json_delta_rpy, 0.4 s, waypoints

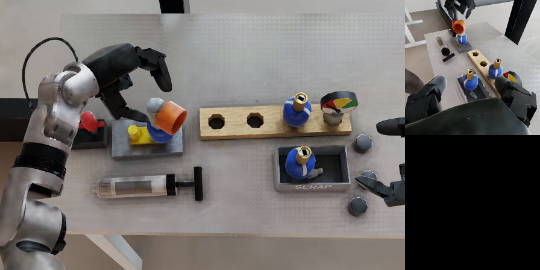R 269 -220 185, 39 82 -41, 90 -43 0, 73, tips -16 38 130, -18 123 127, -47 42 59. L 363 98 159, -34 -59 -73, 87 -50 -1, 49, tips 10 55 126, 11 113 133, 45 42 56. Camera 8 -4 865, 39 4 -92, 2 -100 -3

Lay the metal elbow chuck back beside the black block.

{"right": {"position": {"x": 0.0, "y": -0.1, "z": 0.0}, "grip": 0.82, "thumb": {"thumb_x": 0.0, "thumb_y": 0.1, "thumb_z": 0.0}, "index": {"index_x": 0.1, "index_y": -0.3, "index_z": 0.0}, "middle": {"middle_x": 0.0, "middle_y": 0.0, "middle_z": -0.1}}, "left": {"position": {"x": -1.0, "y": -2.1, "z": -37.4}, "rotation": {"roll": 0.5, "pitch": -0.8, "yaw": -3.1}, "grip": 0.57, "thumb": {"thumb_x": -0.2, "thumb_y": 0.8, "thumb_z": -0.1}, "index": {"index_x": -0.2, "index_y": -0.8, "index_z": -0.1}, "middle": {"middle_x": 0.0, "middle_y": 0.0, "middle_z": -0.1}}}
